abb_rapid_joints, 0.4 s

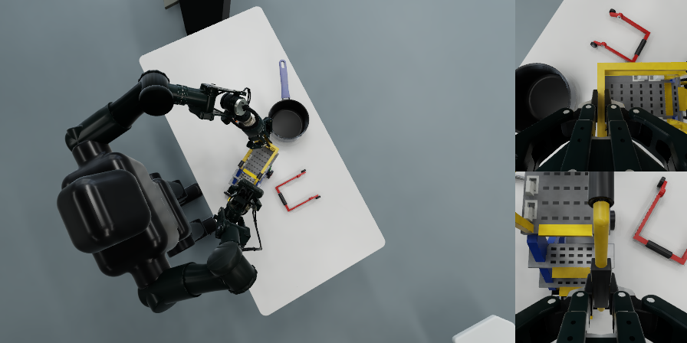R joints 116 -16 -44 108 -29 2 -22, 353 -92 164, 36 20 -91, 49 -87 0, 17. L joints -107 4 42 -52 -114 29 30, 494 33 224, 25 -44 -86, -88 -48 -1, 10. Camera 320 -207 1512, 7 13 -99, 88 -47 0
T_ROB_R: MoveAbsJ [115.9,-15.6,-44.4,108.3,-29.3,2.1,-21.6], vmax, fine, tool0;
T_ROB_R: g_MoveTo 16.5;
T_ROB_L: MoveAbsJ [-107.1,4.4,41.8,-51.9,-114.5,29.1,29.7], vmax, fine, tool0;
T_ROB_L: g_MoveTo 9.8;

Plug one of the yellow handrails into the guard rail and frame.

T_ROB_R: MoveAbsJ [115.9,-15.3,-44.3,107.7,-29.2,2.7,-21.4], vmax, fine, tool0;
T_ROB_R: g_MoveTo 0.0;
T_ROB_L: MoveAbsJ [-107.1,4.4,41.8,-51.9,-114.4,29.1,29.6], vmax, fine, tool0;
T_ROB_L: g_MoveTo 0.0;
